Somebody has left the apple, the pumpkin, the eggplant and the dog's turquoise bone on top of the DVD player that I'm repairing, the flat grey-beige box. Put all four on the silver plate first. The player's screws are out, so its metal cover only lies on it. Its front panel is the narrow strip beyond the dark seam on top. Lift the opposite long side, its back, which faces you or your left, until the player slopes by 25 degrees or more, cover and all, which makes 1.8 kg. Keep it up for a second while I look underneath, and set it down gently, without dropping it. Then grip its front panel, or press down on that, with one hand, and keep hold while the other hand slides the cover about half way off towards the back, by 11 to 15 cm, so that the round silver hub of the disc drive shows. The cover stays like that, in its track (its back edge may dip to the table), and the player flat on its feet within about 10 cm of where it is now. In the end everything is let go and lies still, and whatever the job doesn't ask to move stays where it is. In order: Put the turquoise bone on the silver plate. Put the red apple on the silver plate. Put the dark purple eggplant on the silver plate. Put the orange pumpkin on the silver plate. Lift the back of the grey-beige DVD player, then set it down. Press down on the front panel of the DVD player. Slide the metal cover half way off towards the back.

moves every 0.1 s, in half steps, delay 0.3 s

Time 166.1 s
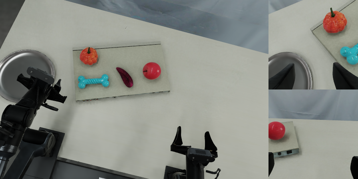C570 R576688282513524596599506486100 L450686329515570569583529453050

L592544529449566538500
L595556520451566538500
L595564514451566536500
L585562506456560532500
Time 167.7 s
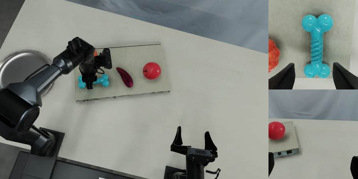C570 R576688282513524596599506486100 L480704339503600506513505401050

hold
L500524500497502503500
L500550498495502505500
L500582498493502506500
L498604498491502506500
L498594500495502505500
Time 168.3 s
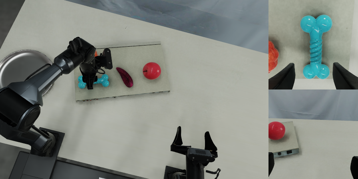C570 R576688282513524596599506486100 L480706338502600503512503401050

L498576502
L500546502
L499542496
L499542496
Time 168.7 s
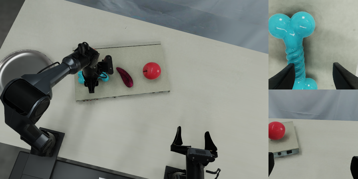C570 R576688282513524596599506486100 L480718338499600500511500401050

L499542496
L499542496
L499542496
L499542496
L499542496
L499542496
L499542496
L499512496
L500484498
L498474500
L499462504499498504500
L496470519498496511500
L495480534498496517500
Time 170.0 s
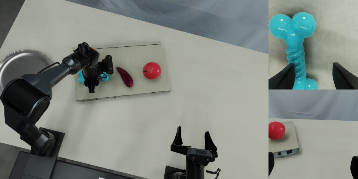C570 R576688282513524596599506486100 L480717339499600500511500401050

L493506534500496518500
L490526527500496516500
L491542514500496510500
L493550508501498506500
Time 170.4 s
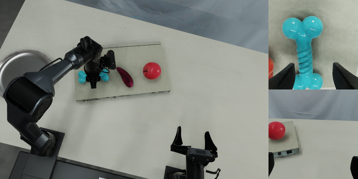C570 R576688282513524596599506486100 L481714343494600498511499401050

L495546507
L495544505
L495528503
L495516503
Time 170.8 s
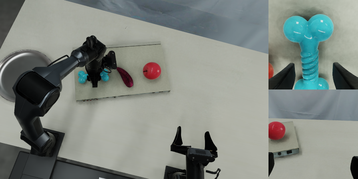C570 R576688282513524596599506486100 L480720343490599496512498401050

L495508503
L494506501
L494506501
L494506501
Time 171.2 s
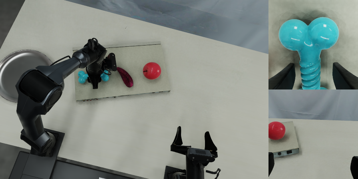C570 R576688282513524596599506486100 L480723344490599497512498401050

L494504501
hold
hold
hold
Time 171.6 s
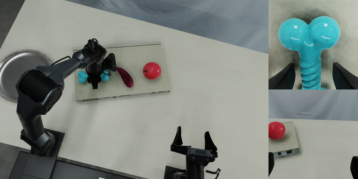C570 R576688282513524596599506486100 L480724344489599498512499401050

hold
L500498500500500500460
L500498500500500500460
L500498500500500500464
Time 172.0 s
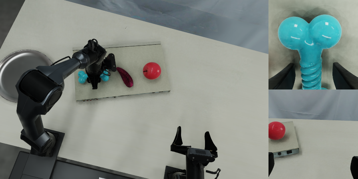C570 R576688282513524596599506486100 L480724344489599498512499401050

L500500500500500500476
L500498500500500500476
L500498500500500500476
L500476500503498497490
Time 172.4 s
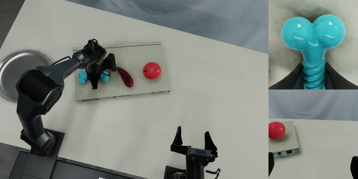C570 R576688282513524596599506486100 L480724344489599498512499401025

L500454502507498494490
L480428504510480492490
L458410503512462489490
L431430505508438492490
L415460505503422493490
L408490502498414492490
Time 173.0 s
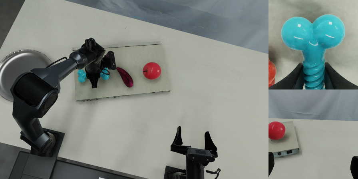C570 R576688282513524596599506486100 L478716345492600503519505402025

L408502500496412493490
L413502503496410493490
L415502506498410492490
L417502506500410492490
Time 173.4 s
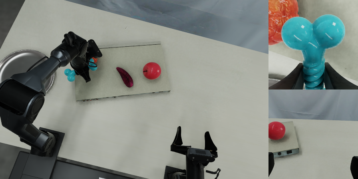C570 R576688282513524596599506486100 L463712346493600501559505420025

L417502506500412492490
L418502508501412494490
L419502512501412494490
L417504512501412494490
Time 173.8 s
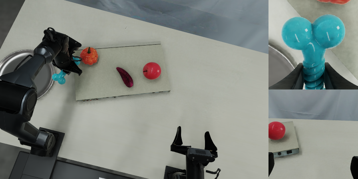C570 R576688282513524596599506486100 L449714346496600496591502458025

L417506512499412494490
L417508512499412494490
L416508517499410494490
L414506517499410494490
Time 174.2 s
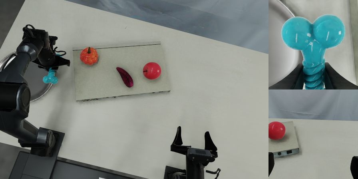C570 R576688282513524596599506486100 L435714346499600494600501505025

L414506517499410494490
L412506518499412494490
L411508516499412494490
L413528513497416495490
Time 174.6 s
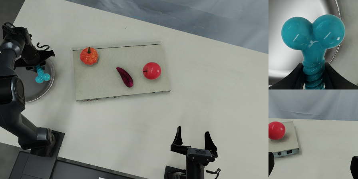C570 R576688282513524596599506486100 L420716348503600494585500552025

L417546512495418495490
L445568510497444497490
L470580511502470498490
L487568513504488499490
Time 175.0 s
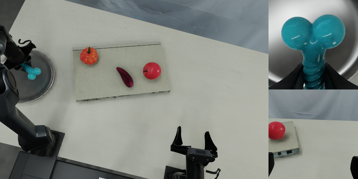C570 R576688282513524596599506486100 L405723349509599493549502587025

L498556509503496497490
L499530504
L498514502
L498504502
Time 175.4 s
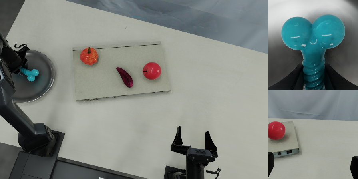C570 R576688282513524596599506486100 L402733350509599494541502591025

hold
hold
hold
hold
hold
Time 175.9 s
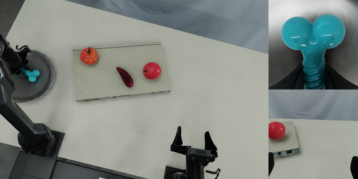C570 R576688282513524596599506486100 L403734351509599495541501591025

hold
hold
hold
L500502500500498500540
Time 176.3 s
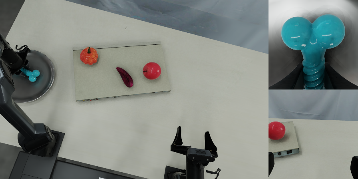C570 R576688282513524596599506486100 L403734351510599495541501591025

L500502500500498500540
L500502500500500500540
L500500500500500502540
L500498500500500502533
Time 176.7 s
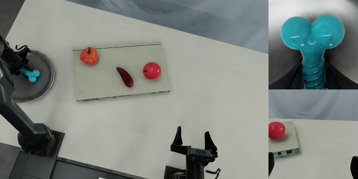C570 R576688282513524596599506486100 L403734351510599495541500591051

L500498500500500500518
L498498500500500500505
hold
hold
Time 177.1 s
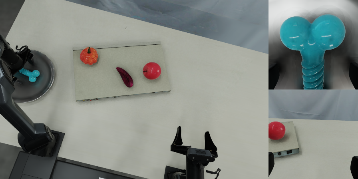C570 R576688282513524596599506486100 L403735351510599495541500591099

hold
L498474500
L498452502
L533426501505516503500
L566410500507532505500
L612424498511556506500
L645446490511574506500
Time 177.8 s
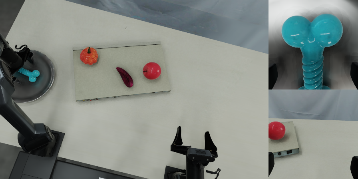C570 R576688282513524596599506486100 L403730351510599496541500591099

L659462487511584506500
L660466491513588505500
L659466496517588504500
L657466496519590504500
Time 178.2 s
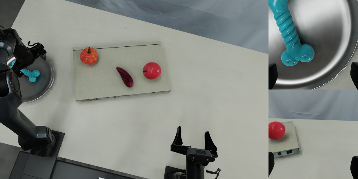C570 R576688282513524596599506486100 L424719350507600499570495572099

L659466496519588504500
L659466496519586502500
L659464497521584502500
L661460503522582499500
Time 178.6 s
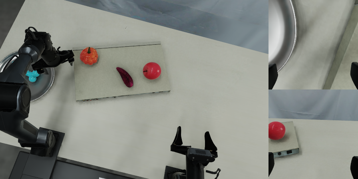C570 R576688282513524596599506486100 L451715350507600504595492530099

L663458505522578497500
L663462505522576497500
L662468501520572498500
L661470497520570500500
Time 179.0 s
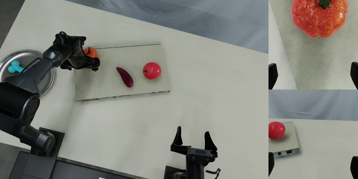C570 R576688282513524596599506486100 L477709349511599510598491484099

L661468497518566500500
L661468495518564500500
L658470494518560498500
L656470492518556498500
